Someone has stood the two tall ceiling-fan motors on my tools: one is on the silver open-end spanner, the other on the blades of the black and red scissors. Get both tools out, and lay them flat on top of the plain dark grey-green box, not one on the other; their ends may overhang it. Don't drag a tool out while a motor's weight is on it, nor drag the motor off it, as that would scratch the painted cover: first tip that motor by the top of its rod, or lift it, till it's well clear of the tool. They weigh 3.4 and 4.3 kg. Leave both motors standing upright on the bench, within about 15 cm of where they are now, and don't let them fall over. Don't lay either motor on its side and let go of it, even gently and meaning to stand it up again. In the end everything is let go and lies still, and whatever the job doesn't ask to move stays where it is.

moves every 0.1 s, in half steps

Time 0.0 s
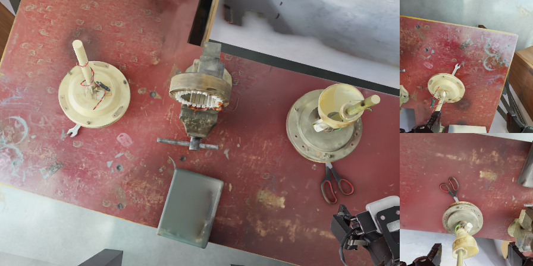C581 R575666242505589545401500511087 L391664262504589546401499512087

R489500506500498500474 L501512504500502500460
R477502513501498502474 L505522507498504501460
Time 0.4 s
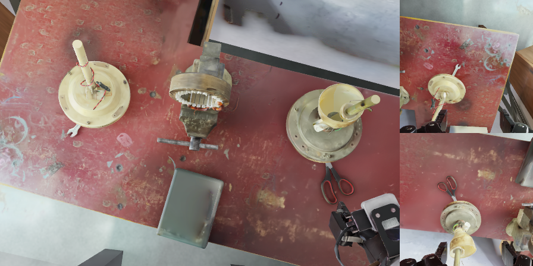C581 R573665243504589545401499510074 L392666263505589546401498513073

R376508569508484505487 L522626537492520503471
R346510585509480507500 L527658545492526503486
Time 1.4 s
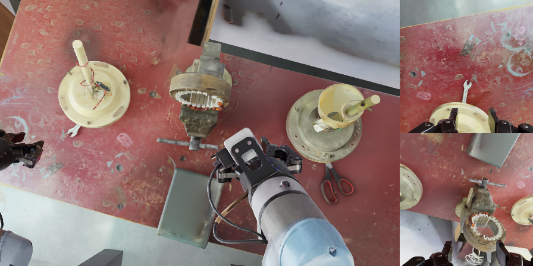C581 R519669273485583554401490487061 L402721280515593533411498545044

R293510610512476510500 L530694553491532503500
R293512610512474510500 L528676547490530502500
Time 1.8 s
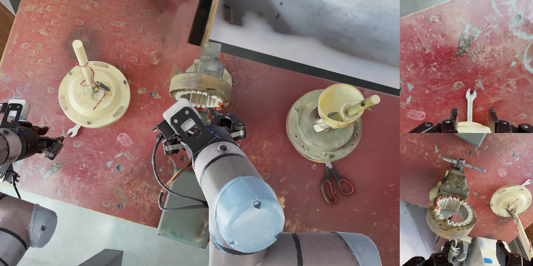C581 R495671286475579556404487476061 L405742286517595527417499555044

R293512610514476510500 L510570516496510501500
R293512610512476510500 L505542509498506501500
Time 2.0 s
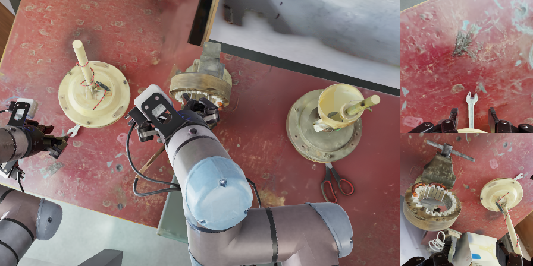C581 R486671291472578557405486472061 L406746287518595526418500557044

R293512610512476510500 L502522506
R293512610512476510500 L501512502
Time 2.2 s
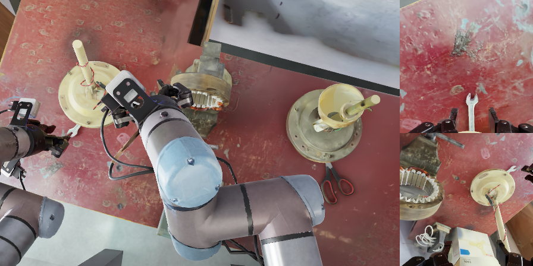C581 R474672298468575557407485467061 L406748287518595525419500558044

R309512600512476510500 L501506502
R323510593512478508500
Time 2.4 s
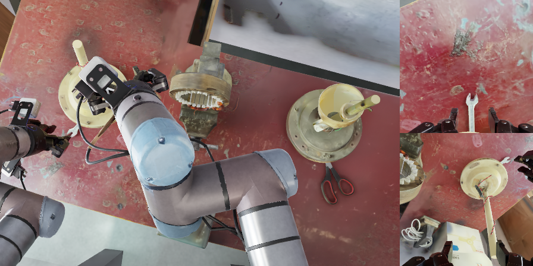C581 R462672305463573557409484462061 L406749287518595525419500558044

R360510571509482507500
R392506555507488506500
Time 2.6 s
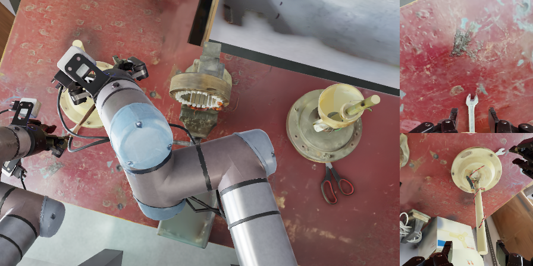C581 R450673311459571557411484457061 L406749287518595525419500558044

R430504535503492503500
R457502522
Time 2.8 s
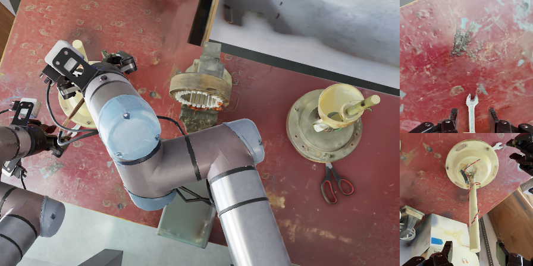C581 R445674313457570557412483455061 L406749287518595525419500558044

R476502511
R488500507
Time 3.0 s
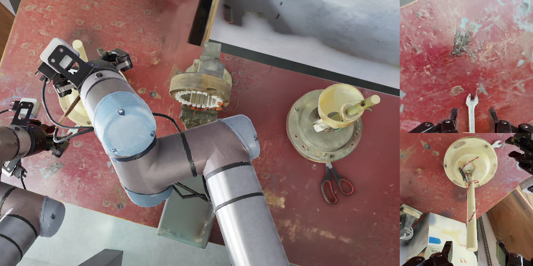C581 R444674314457570557413483454061 L406749287518595525419500558044

R492500503
R494500502
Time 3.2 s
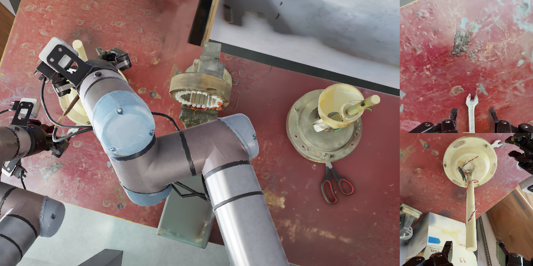C581 R443674314457570557413483454061 L406749287518595525419500558044

hold
hold
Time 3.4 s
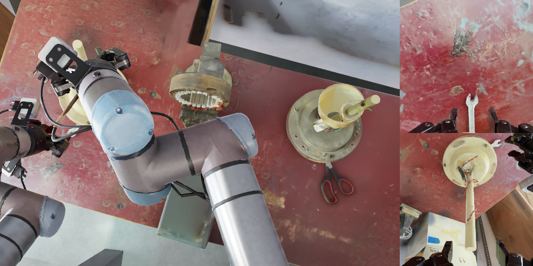C581 R443674315457570557413483454061 L406749287518595525419500558044

hold
hold
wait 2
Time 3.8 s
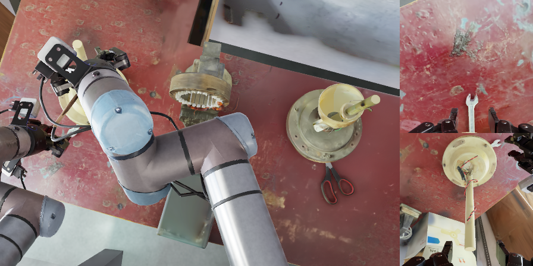C581 R442674315456570557413483454061 L406749287518595525419500558044

R496510508500500500482
R491518516501500502482
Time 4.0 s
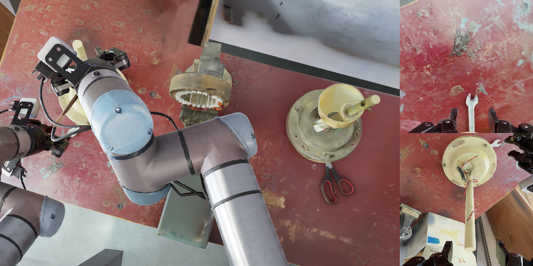C581 R442674315457570557413483454061 L406749287518595525419500558044

R480540537501502502482
R467554555
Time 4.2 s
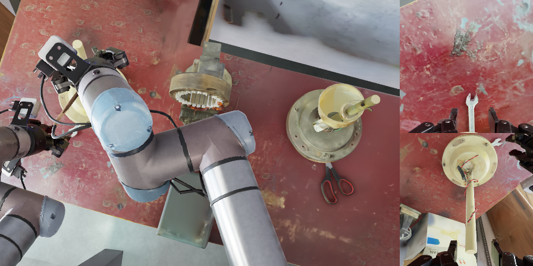C581 R442676317456570557413483454046 L406749287518595525419500558044

R466558557501502502495
R466554553
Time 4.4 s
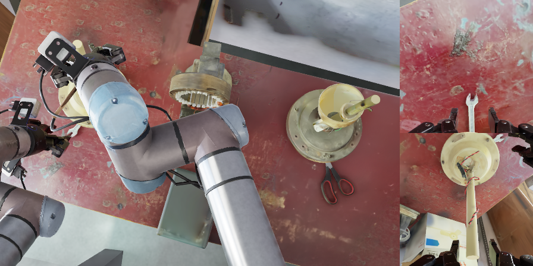C581 R439680320456570557413482455044 L406749287518595525419500558044

R476540539
R484526525
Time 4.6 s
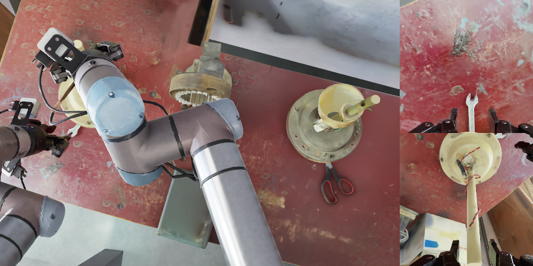C581 R438682322456570557413482455044 L406749287518595525419500558044

R491516516500500500460
R493508509500500500460
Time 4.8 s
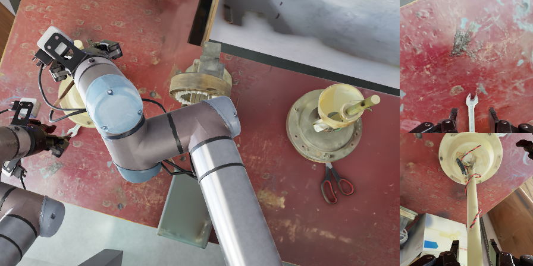C581 R437684324456570557413482455044 L406749287518595525419500558044

R496504506500500500460
R497502503
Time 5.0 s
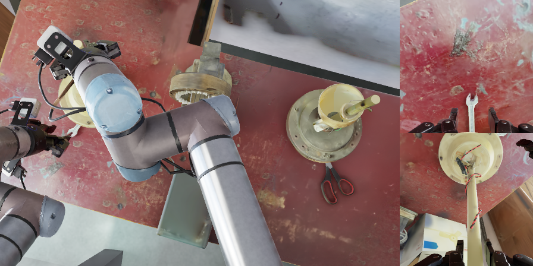C581 R437684324456570557413482455026 L406749287518595525419500558044

R499500503500500500469
R499500503500500500479
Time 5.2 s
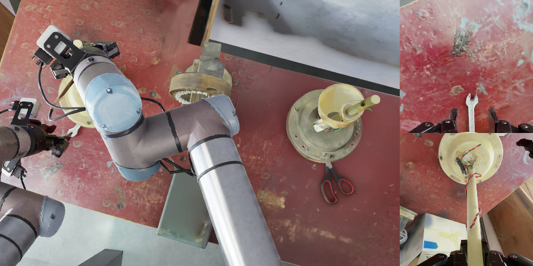C581 R437684324456570557413482455021 L406749287518595525419500558044

R500500500500500500479
R505502509497500503479
R513504517493500505490
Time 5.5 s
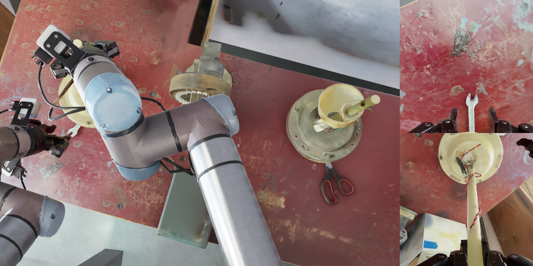C581 R437684324456570557413482455021 L406749287518595525419500558044

R526506537486500509490
R540508556480500514490
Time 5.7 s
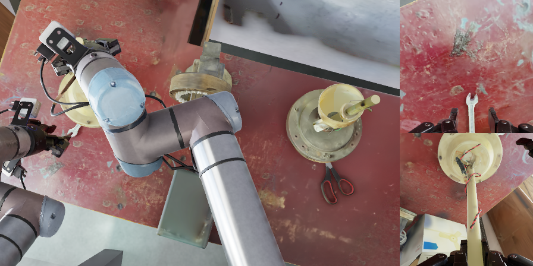C581 R438684326455570555413480455021 L406749287518595525419500558044

R550512573474500516490
R560514587469500520490
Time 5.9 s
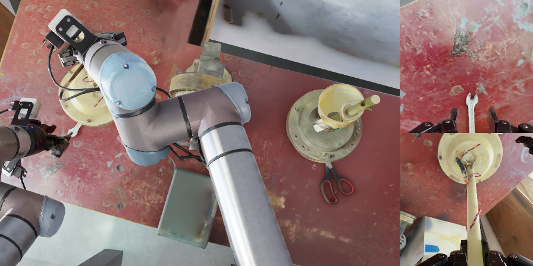C581 R440685330453571552414474456021 L406749287518595525419500558044

R563518590467500521490
R563520590467500521490
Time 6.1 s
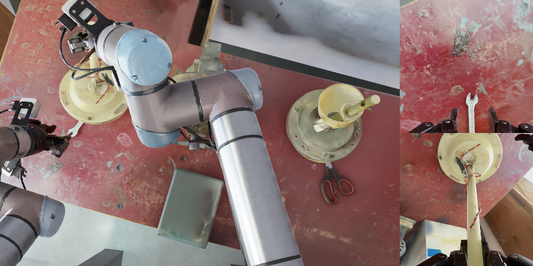C581 R444686336449573547415468458021 L406749287518595525419500558044

R554520576473500519490
R546518562478500515490
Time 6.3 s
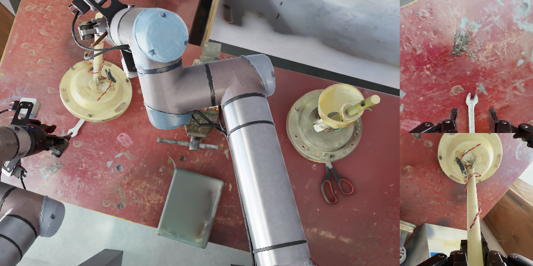C581 R447687341446573542417462460021 L406749287518595525419500558044

R533514543484502510490
R522508526489502506490
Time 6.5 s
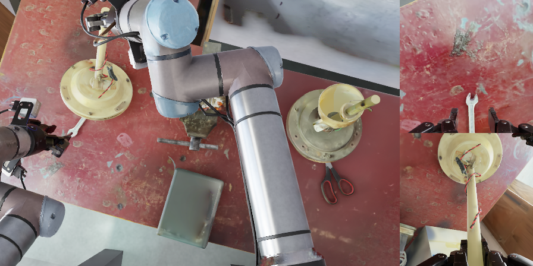C581 R449688343445573539418458462021 L406749287518595525419500558044

R514506516495502504490
R510502509
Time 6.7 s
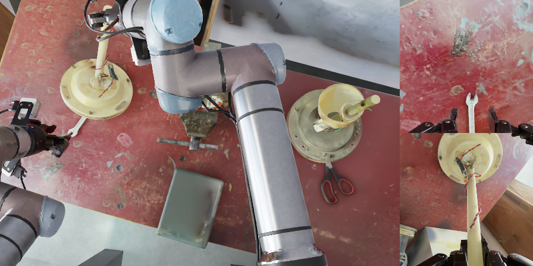C581 R450688344444573539418457463021 L406749287518595525419500558044

R506502504
R505500502
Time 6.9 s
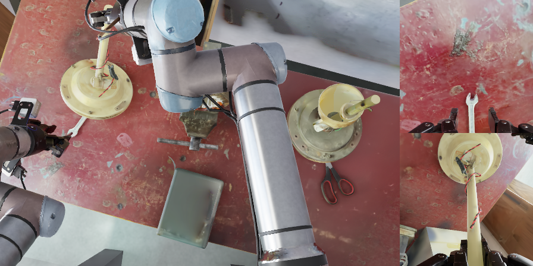C581 R450688345444573538418457463021 L406749287518595525419500558044

R505500502
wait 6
L503510503
L505518507
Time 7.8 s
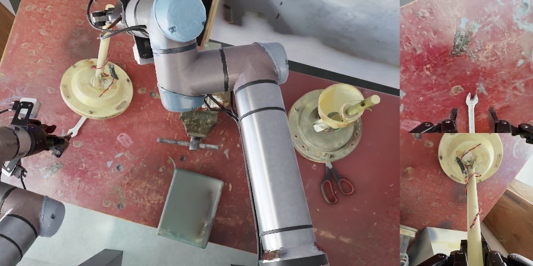C581 R450688345444573538418456463021 L406749288518595525419500558044

L513542517500496500500
L517562523
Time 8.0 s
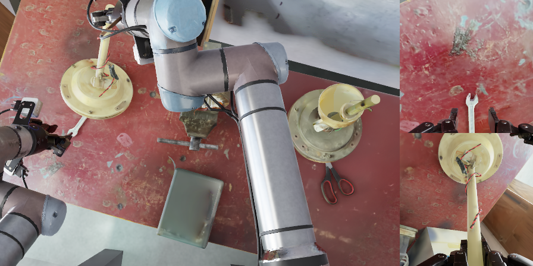C581 R450688345444573538418456463021 L407751288518595525419500558044

L518572525
L517574523500496500500
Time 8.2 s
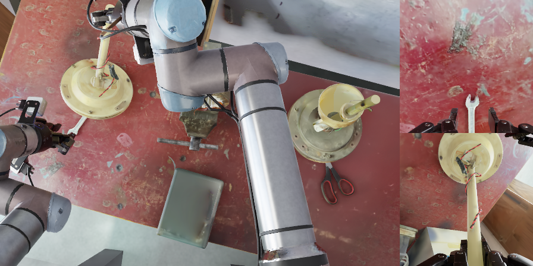C581 R450688345444573538418456463021 L408756290518595525418500557044

L513566519
L510556516
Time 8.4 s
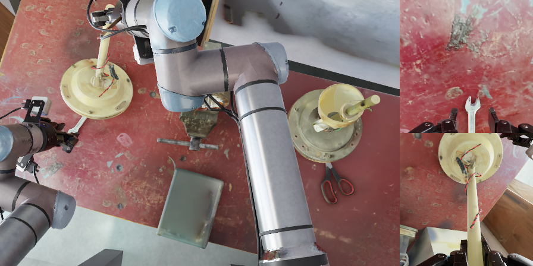C581 R450688345444573538418456463021 L409760291517595525418500557044

L508540510
L504528505
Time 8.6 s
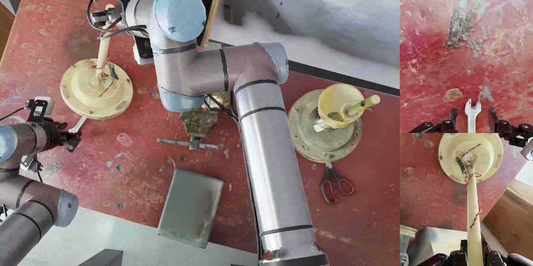C581 R450688345444573538418456463021 L409762292517595525417500557044

L503518503
L503510501
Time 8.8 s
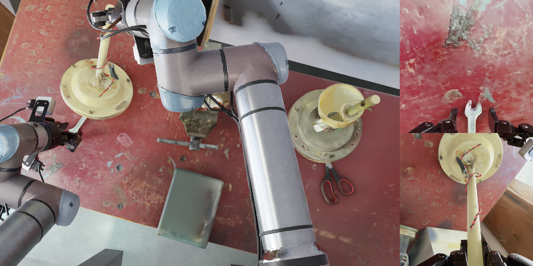C581 R450688345444573538418456463021 L409764292517595525417500556044

L500506500500500500460
L500504500500500500460
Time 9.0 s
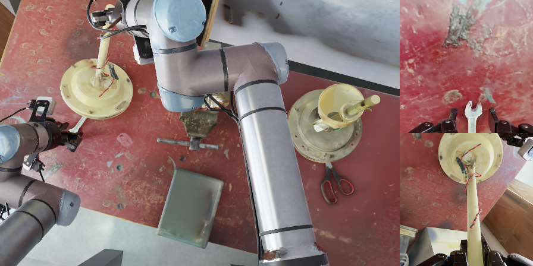C581 R450688345444573538418456463021 L409764292517595525417500556044

L500502500500500500460
hold
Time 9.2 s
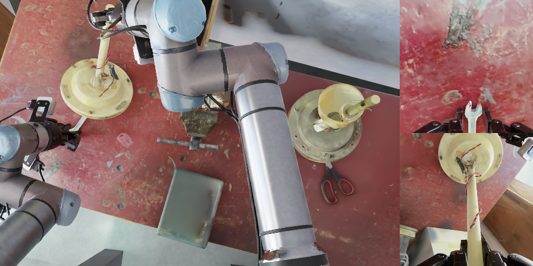C581 R450688345444573538418456463021 L410764292517595526417500556027

L500502500500500500470
L500500500500500500477
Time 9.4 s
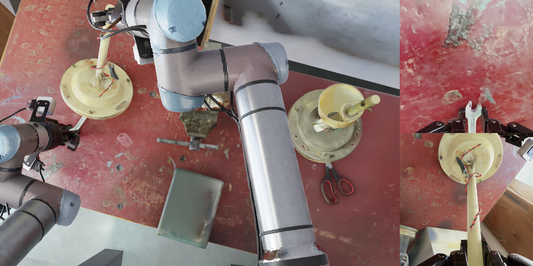C581 R450688345444573538418456463021 L410764292517595526417500556023

L500500500500500500477
L495498491500500500477
L489494483
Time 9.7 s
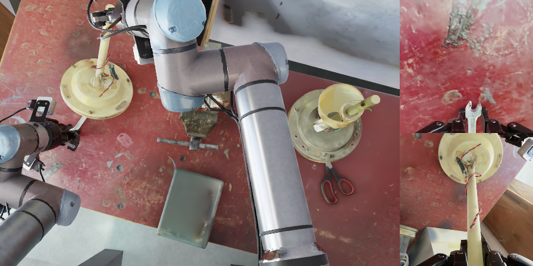C581 R450688345444573538418456463021 L410764292517595526417500556023

L476488464
L466482449
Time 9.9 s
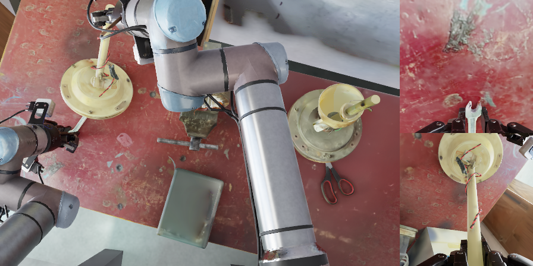C581 R450688345444573538418456463021 L408764290517595525417500556023

L451472424
L441464403
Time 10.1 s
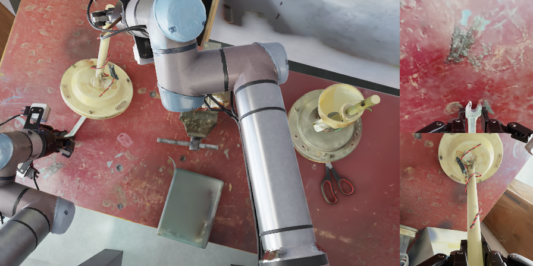C581 R450688345444573538418456463021 L406763286517595525417500556023

R493498494501498497490 L475448386500494500490
R490498491503498497490 L513434374500490500490
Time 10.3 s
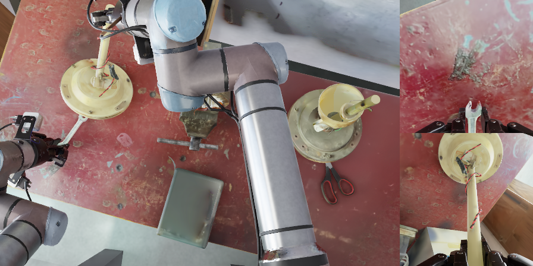C581 R450688345444573538418456463021 L403760280517595526417500556023

R480496480508498493490 L566426378500486500490
R469492467511500490490 L605420387500484500490
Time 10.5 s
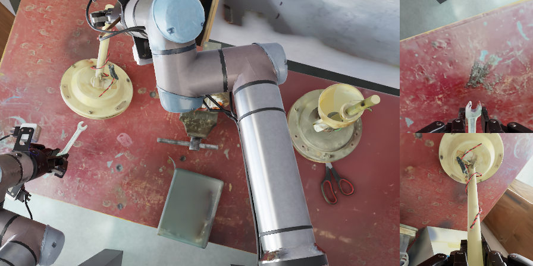C581 R450688345445573539417458462021 L406755272516595526416500554023

R455488453515500484490 L631420394500482500490
R444486442518500480490 L646420399500482500490
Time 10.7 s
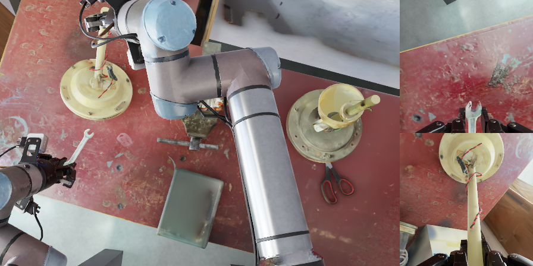C581 R448687342447574542416461461021 L414751266515595526414500550023

R436486432521500477490 L656426402500482500490
R430488426524500474490 L661432404500482500490
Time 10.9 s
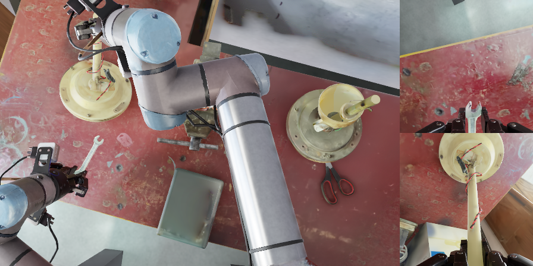C581 R445686340449574544415465460021 L421747261514595527412500548023

R426490421526500473490 L667444409502482499490
R423494418526500473490 L672452411502482499490
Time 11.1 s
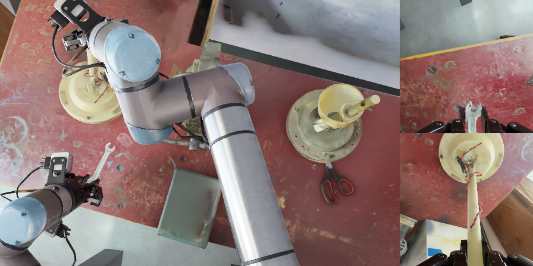C581 R440685335454574549413474458021 L433743254513595527410500544023

R425496419526500473490 L680464415502482499490
R425500419524500474490 L683474418502482499490
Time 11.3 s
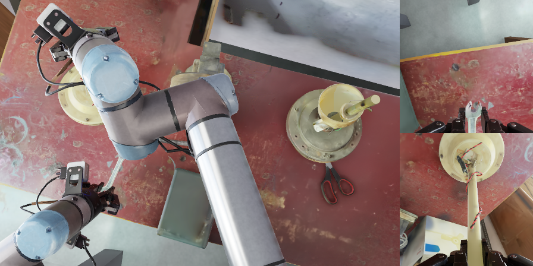C581 R435684330458573554412481457021 L444741249512595528408500540023

R432504425521498475490 L685482419502482499490
R438506431520498478490 L688490420500482500490
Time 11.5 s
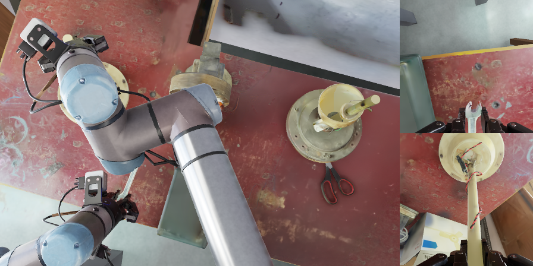C581 R431684326462572558411488456021 L455739245511595529407500537023

R451508443515498482490 L679494425500482500490
R462510454512500485490 L672498430500482500490
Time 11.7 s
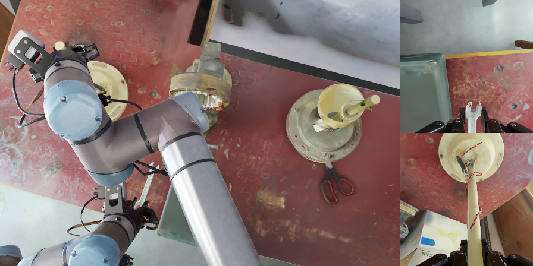C581 R428684323464571561411493455021 L466739240510595529406500533023

R475510467507500491540 L641512442500486500490
R483508478504500494540 L615524453502488499490
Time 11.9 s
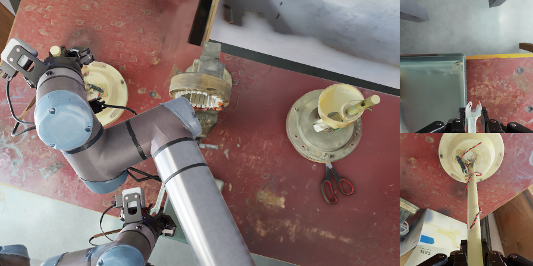C581 R427684321466571562411496455021 L473739237509595529405500531023

R492508484500500496540 L579540466502492499490
R495506487499500498540 L554550478
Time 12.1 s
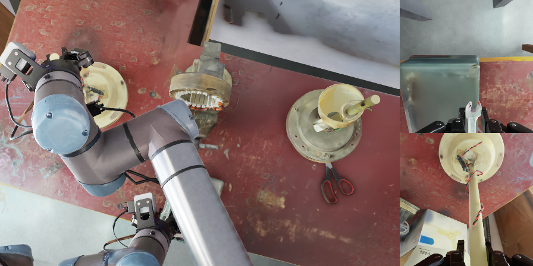C581 R426684320467571562410497456029 L480741235508595529404499528023

R500492483499500498532 L532550488
R504482477499500498517 L519548493
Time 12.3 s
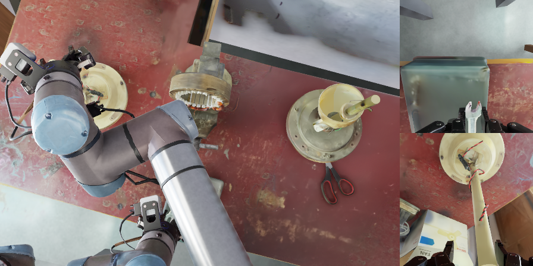C581 R426685320467571562410497456060 L483745233508595530404500527023

R513460461 L508536497
R522442445 L504524499
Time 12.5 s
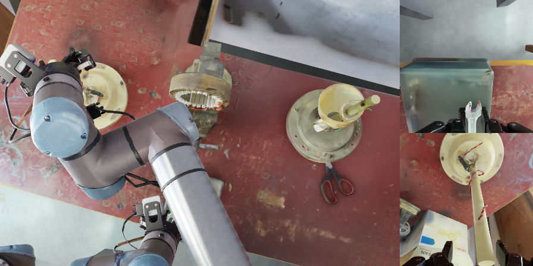C581 R427684319467571562410497456061 L483747233508595530404500527023

R524440444 L502512499
R521444447 L502506499
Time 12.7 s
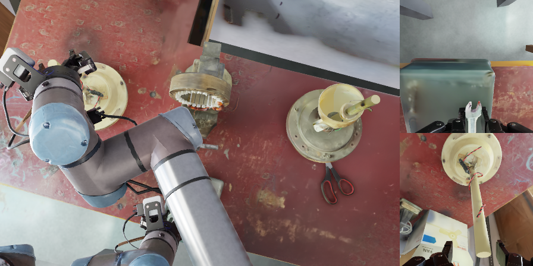C581 R428680316467571562410497456061 L484749233508595530404500527023

R515460460
R509474473
